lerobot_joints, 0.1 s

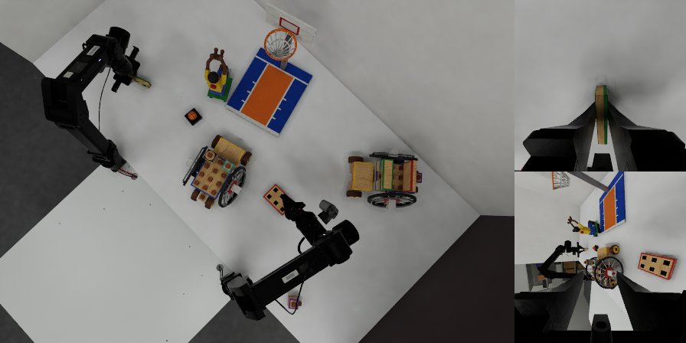R joints -15 98 97 -96 -61 -21, 324 -227 230, 13 86 -49, 9 -50 -86, 57. L joints 34 101 66 -54 1 -75, 258 472 17, 0 0 -100, 94 33 -1, 15. Camera 244 -179 1233, 8 7 -99, 71 -70 0
{"right_j1.pos": -14.6, "right_j2.pos": 98.4, "right_j3.pos": 97.2, "right_j4.pos": -95.6, "right_j5.pos": -60.9, "right_j6.pos": -20.7, "right_grip.pos": 65, "left_j1.pos": 34.2, "left_j2.pos": 101.0, "left_j3.pos": 66.2, "left_j4.pos": -54.1, "left_j5.pos": 1.2, "left_j6.pos": -75.0, "left_grip.pos": 17}

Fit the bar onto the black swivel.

{"right_j1.pos": -13.4, "right_j2.pos": 98.6, "right_j3.pos": 96.7, "right_j4.pos": -94.7, "right_j5.pos": -58.8, "right_j6.pos": -22.0, "right_grip.pos": 65, "left_j1.pos": 34.1, "left_j2.pos": 100.5, "left_j3.pos": 67.2, "left_j4.pos": -55.6, "left_j5.pos": 1.3, "left_j6.pos": -75.0, "left_grip.pos": 0}
